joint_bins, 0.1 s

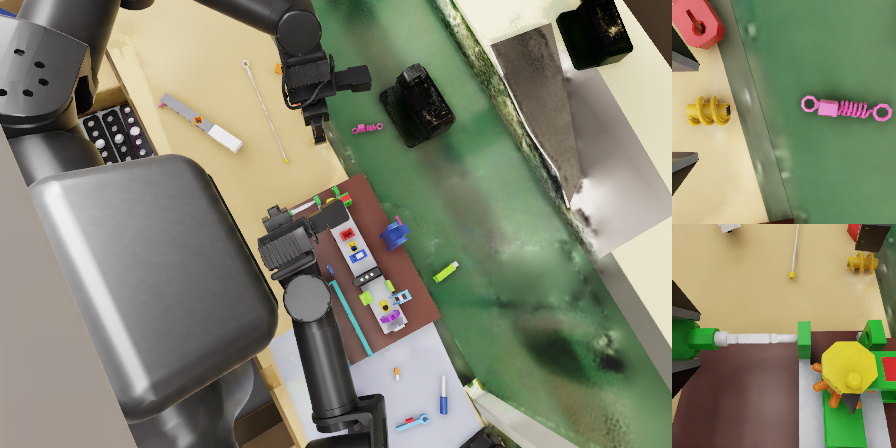R joints -15 -19 75 -108 -109 12 -66, 161 139 97, 1 45 -89, -2 -89 -45, 30. L joints -62 58 -97 -88 108 53 19, 340 301 60, -4 -17 -99, -25 -95 17, 61. Camera 192 -67 973, 8 16 -98, 88 -48 0

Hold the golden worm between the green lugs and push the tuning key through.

128 128 128 128 128 128 128 42 131 125 127 132 126 125 126 111
